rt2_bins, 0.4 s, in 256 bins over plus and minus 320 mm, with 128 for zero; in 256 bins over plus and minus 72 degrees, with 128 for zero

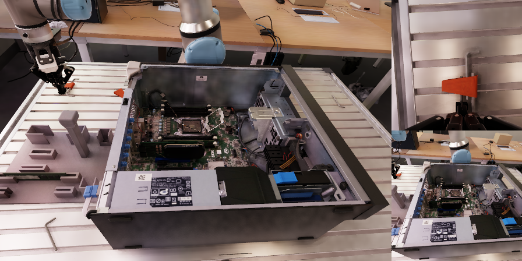R 136 -464 15, 2 0 -100, 7 100 0, 2. Camera 767 -94 484, -68 10 -73, 7 99 7

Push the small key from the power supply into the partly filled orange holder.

0 126 128 128 128 128 128 254
